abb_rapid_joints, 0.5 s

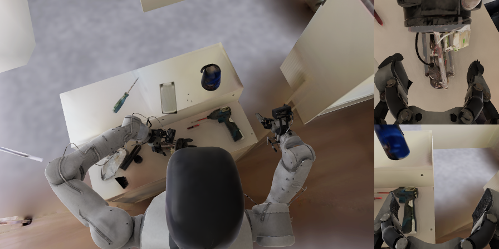R joints -86 -75 122 -128 -49 -27 60, 455 -355 262, 94 23 -26, 25 -97 2, 120. L joints 10 -41 8 -93 47 -50 -14, 364 114 59, -13 -58 -80, -97 25 -2, 95. Camera 70 16 1243, 32 -1 -95, -4 -100 -1
T_ROB_R: MoveAbsJ [-86.1,-75.1,122.3,-127.5,-48.9,-26.6,60.2], vmax, fine, tool0;
T_ROB_R: g_MoveTo 120.2;
T_ROB_L: MoveAbsJ [10.4,-40.6,7.9,-93.4,47.5,-50.3,-13.6], vmax, fine, tool0;
T_ROB_L: g_MoveTo 94.5;

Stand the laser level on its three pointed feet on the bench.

T_ROB_L: MoveAbsJ [10.9,-44.5,11.5,-91.4,49.0,-46.6,-12.0], vmax, fine, tool0;
T_ROB_L: g_MoveTo 93.0;
